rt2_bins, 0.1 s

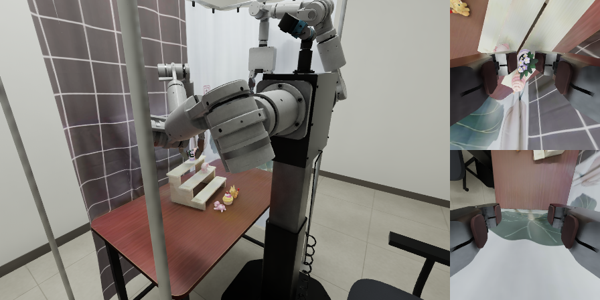R 373 -411 491, 0 4 -100, 100 -1 0, 101. L 542 16 212, 16 -17 -97, 73 68 0, 37. Camera -249 797 651, 55 -76 -34, -81 -59 0

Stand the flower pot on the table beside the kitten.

0 128 128 128 128 128 128 0 116 121 136 128 128 128 163
